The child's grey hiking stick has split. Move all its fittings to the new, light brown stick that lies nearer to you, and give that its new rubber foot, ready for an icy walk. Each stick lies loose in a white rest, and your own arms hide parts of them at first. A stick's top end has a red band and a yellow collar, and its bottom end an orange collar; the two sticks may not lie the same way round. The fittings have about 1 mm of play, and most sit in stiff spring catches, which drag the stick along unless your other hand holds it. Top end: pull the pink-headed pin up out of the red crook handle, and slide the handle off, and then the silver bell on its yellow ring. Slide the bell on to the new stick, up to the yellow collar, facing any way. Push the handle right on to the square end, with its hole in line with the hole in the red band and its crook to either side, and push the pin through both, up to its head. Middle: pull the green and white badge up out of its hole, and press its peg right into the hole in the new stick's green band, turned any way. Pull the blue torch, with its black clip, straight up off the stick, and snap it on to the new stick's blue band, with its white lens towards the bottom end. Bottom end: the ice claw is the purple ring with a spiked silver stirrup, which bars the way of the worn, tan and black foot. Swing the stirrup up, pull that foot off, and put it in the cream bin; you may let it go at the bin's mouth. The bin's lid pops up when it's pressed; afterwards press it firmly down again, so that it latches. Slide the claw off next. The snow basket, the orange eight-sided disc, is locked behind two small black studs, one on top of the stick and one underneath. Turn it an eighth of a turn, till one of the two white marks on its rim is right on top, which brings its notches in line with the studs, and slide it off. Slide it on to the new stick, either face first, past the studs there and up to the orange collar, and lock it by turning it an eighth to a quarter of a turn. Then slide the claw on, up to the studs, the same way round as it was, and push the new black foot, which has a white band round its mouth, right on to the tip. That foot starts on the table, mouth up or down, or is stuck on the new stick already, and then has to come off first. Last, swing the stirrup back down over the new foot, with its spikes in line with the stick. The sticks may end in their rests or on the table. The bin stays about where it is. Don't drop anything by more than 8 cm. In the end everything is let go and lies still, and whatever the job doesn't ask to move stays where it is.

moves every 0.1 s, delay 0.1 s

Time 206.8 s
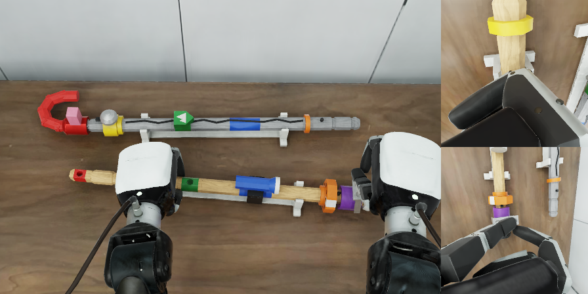C563 R554681332494596528511473596000e546693245 L483705336535593510513485598022e470693240

R488504501499500495500
R492503500499499497500
R494504500500499497500
R496506500500500496500
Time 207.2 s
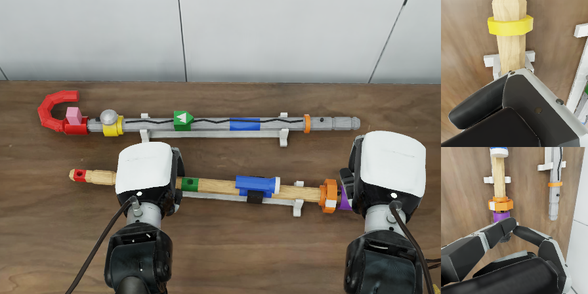C563 R551682332499596528510472595000e543693244 L483705336535593510513485598022e470693240

R495509499499501496500
R496508499
R497504499
R500502499
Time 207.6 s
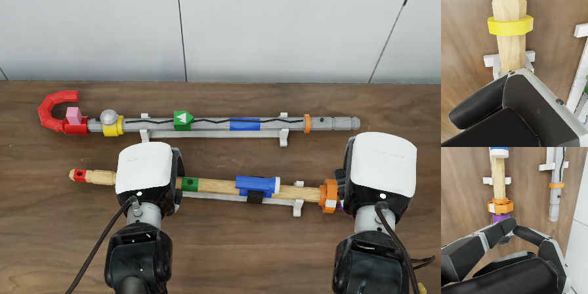C563 R549684332502596528509472596000e541693242 L483705336535593510513485598022e470693240

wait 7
R500510499
R501519499
R504525497
R507523496
